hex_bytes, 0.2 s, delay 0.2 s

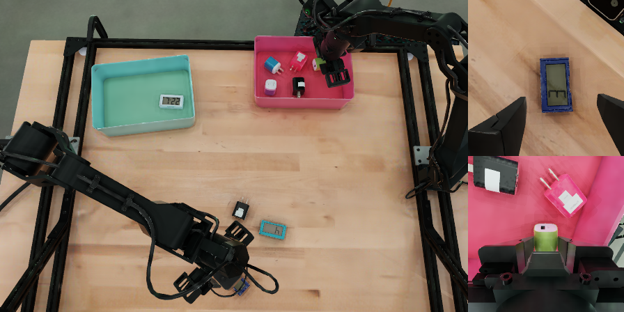R 236 867 529, -3 99 16, -23 -17 96, 29. L -13 834 -8, 35 87 -35, -71 0 -71, 53. Camera 899, 0 96 29, 100 0 0

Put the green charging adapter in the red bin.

80A7F68087FA7FA8176EB7E77F48B3800800800563
